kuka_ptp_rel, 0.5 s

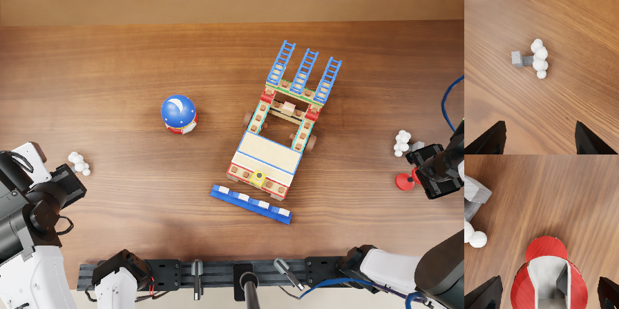R joints -36 87 54 -45 8 35, 221 -445 85, 7 -24 -97, -96 -29 0, 68. L joints 33 49 47 -53 0 1, 195 378 191, 48 30 -82, 53 -85 1, 47. Camera 61 29 780, 30 -1 -95, -2 -100 0

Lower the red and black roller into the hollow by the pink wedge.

R: GRIP(1.6)
L: GRIP(47.3)
